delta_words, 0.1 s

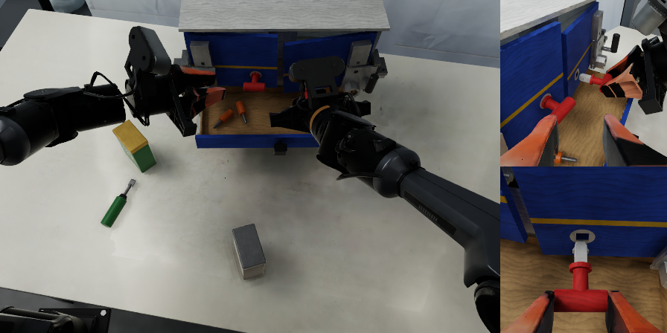R 115 541 419, -4 65 76, 99 -7 11, 39. L -58 467 397, 86 28 42, 45 -5 -89, 31. Camera 704, 1 88 47, 100 -1 0

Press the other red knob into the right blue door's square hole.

R right 2 up 1 away 4 tipright 1 close 14 L right 0 open 1
